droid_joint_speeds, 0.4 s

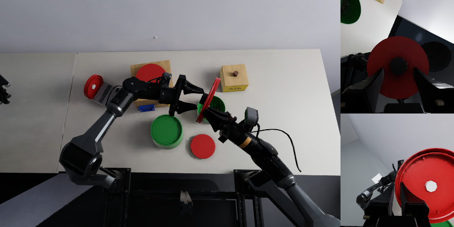R joints 28 48 -27 -43 -39 89, 203 -82 409, 56 79 23, 66 -27 -70, 12. L joints -27 94 -76 -79 60 -21, 264 -51 367, -1 -96 -28, 46 -25 85, 65. Camera -1 1 1031, 30 5 -95, 1 -100 -5

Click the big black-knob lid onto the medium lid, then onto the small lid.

[0.00, 0.00, 0.00, 0.00, 0.00, 0.00, 1.00, -0.08, 0.06, -0.04, -0.02, -0.08, 0.02, 0.34]
